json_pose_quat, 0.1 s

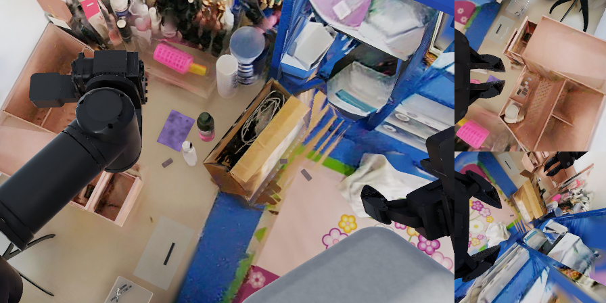R 260 -222 235, 53 10 -84, 16 -99 -2, 92. L 471 173 92, -9 9 -99, 97 -24 -10, 20. Camera 160 71 1138, 22 -6 -97, -26 -97 0
{"right": {"position": [0.260, -0.222, 0.235], "rotation": [0.031, -0.956, -0.072, -0.281], "gripper": 0.092}, "left": {"position": [0.471, 0.173, 0.092], "rotation": [0.061, -0.787, -0.613, 0.007], "gripper": 0.020}}

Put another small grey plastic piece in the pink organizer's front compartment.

{"left": {"position": [0.458, 0.154, 0.082], "rotation": [0.053, -0.743, -0.667, 0.000], "gripper": 0.021}}
